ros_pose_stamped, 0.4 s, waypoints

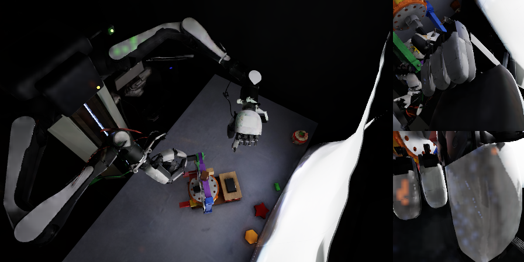R 355 62 223, 52 85 -10, -47 38 80, 0, tips 13 83 74, 10 58 77, 20 74 15, 38 74 5, 55 71 -2. L 458 227 201, -36 -49 -80, 62 -76 18, 32, tips 22 -99 76, 22 -41 77, 18 -72 14, 37 -71 2, 52 -70 -7. Camera 555 -161 951, -28 41 -87, 83 56 0
right_pose: {position: {x: 0.3545, y: 0.0625, z: 0.2231}, orientation: {x: -0.035, y: 0.742, z: 0.555, w: 0.374}}
right_gripper: {position: 0.0000}
right_thumb: {thumb_x: 0.0127, thumb_y: 0.0826, thumb_z: 0.0735}
right_index: {index_x: 0.0101, index_y: 0.0579, index_z: 0.0768}
right_middle: {middle_x: 0.0196, middle_y: 0.0745, middle_z: 0.0145}
right_ring: {ring_x: 0.0378, ring_y: 0.0735, ring_z: 0.0053}
right_little: {little_x: 0.0553, little_y: 0.0706, little_z: -0.0023}
left_pose: {position: {x: 0.4578, y: 0.2271, z: 0.2005}, orientation: {x: 0.902, y: 0.292, z: -0.258, w: 0.186}}
left_gripper: {position: 0.0317}
left_thumb: {thumb_x: 0.0221, thumb_y: -0.0995, thumb_z: 0.0759}
left_index: {index_x: 0.0219, index_y: -0.0413, index_z: 0.0766}
left_middle: {middle_x: 0.0184, middle_y: -0.0725, middle_z: 0.0139}
left_ring: {ring_x: 0.0366, ring_y: -0.0715, ring_z: 0.0025}
left_little: {little_x: 0.0516, little_y: -0.0702, little_z: -0.0066}

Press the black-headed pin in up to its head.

right_pose: {position: {x: 0.3605, y: 0.0679, z: 0.2228}, orientation: {x: -0.034, y: 0.742, z: 0.555, w: 0.375}}
left_pose: {position: {x: 0.4578, y: 0.2270, z: 0.2005}, orientation: {x: 0.902, y: 0.292, z: -0.258, w: 0.186}}
left_gripper: {position: 0.0370}
left_thumb: {thumb_x: 0.0222, thumb_y: -0.0992, thumb_z: 0.0759}
left_index: {index_x: 0.0219, index_y: -0.0419, index_z: 0.0764}
left_little: {little_x: 0.0517, little_y: -0.0702, little_z: -0.0065}
